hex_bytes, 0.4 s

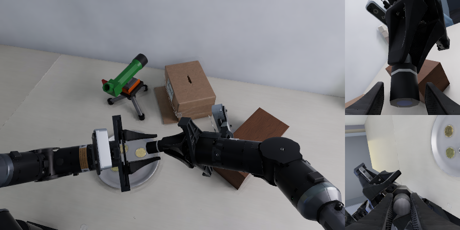R -8 439 250, -84 41 36, 35 91 -21, 18. L -45 459 255, 97 10 23, 15 50 -85, 43. Camera 688, 0 80 60, 100 0 0

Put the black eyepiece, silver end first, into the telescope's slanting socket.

800800800800800800E458127FA80680B8017FCCD2
